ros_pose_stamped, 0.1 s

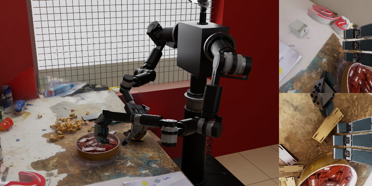R 388 126 33, 24 -23 -94, -60 -80 4, 24, tips -112 -67 130, -104 -105 128, -73 -114 126, -49 -132 119. L 580 375 150, 25 32 -92, 96 -21 18, 58, tips -112 60 135, -120 128 137, -94 145 136, -70 163 128. Camera 938 1678 887, -32 -88 -34, -94 34 0
right_pose: {position: {x: 0.3876, y: 0.1259, z: 0.0330}, orientation: {x: 0.936, y: -0.310, z: 0.152, w: 0.072}}
right_gripper: {position: 0.0241}
right_thumb: {thumb_x: -0.1121, thumb_y: -0.0665, thumb_z: 0.1296}
right_index: {index_x: -0.1038, index_y: -0.1052, index_z: 0.1280}
right_middle: {middle_x: -0.0726, middle_y: -0.1142, middle_z: 0.1255}
right_ring: {ring_x: -0.0493, ring_y: -0.1316, ring_z: 0.1187}
left_pose: {position: {x: 0.5804, y: 0.3747, z: 0.1501}, orientation: {x: -0.752, y: -0.627, z: -0.200, w: 0.044}}
left_gripper: {position: 0.0581}
left_thumb: {thumb_x: -0.1117, thumb_y: 0.0603, thumb_z: 0.1347}
left_index: {index_x: -0.1204, index_y: 0.1278, index_z: 0.1369}
left_middle: {middle_x: -0.0940, middle_y: 0.1447, middle_z: 0.1358}
left_ring: {ring_x: -0.0703, ring_y: 0.1634, ring_z: 0.1278}

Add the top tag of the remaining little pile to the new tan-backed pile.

right_gripper: {position: 0.0229}
right_thumb: {thumb_x: -0.1123, thumb_y: -0.0665, thumb_z: 0.1297}
right_middle: {middle_x: -0.0723, middle_y: -0.1138, middle_z: 0.1254}
right_ring: {ring_x: -0.0491, ring_y: -0.1314, ring_z: 0.1186}
left_pose: {position: {x: 0.5806, y: 0.3748, z: 0.1503}, orientation: {x: -0.751, y: -0.627, z: -0.200, w: 0.043}}
left_gripper: {position: 0.0572}
left_thumb: {thumb_x: -0.1124, thumb_y: 0.0611, thumb_z: 0.1340}
left_index: {index_x: -0.1203, index_y: 0.1277, index_z: 0.1369}
left_middle: {middle_x: -0.0941, middle_y: 0.1448, middle_z: 0.1358}
